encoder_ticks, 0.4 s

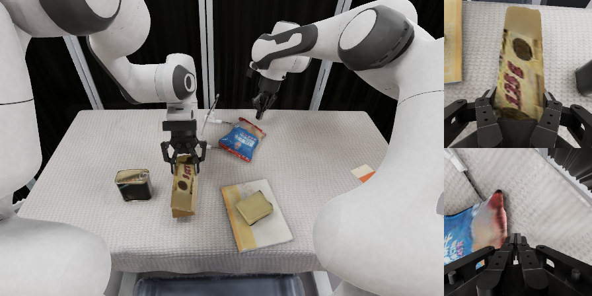R joints -21 60 37 -75 -21 118 -74, 702 -153 47, -15 22 -97, 65 -71 -26, 1. L joints -8 27 -7 -120 -6 116 122, 412 103 56, -54 -1 -84, -2 100 0, 55. Camera -141 -16 669, 73 1 -69, 0 -100 -2
1804,2732,2467,1198,1805,3391,1210,1,1953,2357,1964,678,1982,3368,3437,55

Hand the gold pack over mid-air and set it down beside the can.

1804,2732,2467,1198,1805,3391,1210,0,1953,2399,1966,690,1982,3406,3434,29
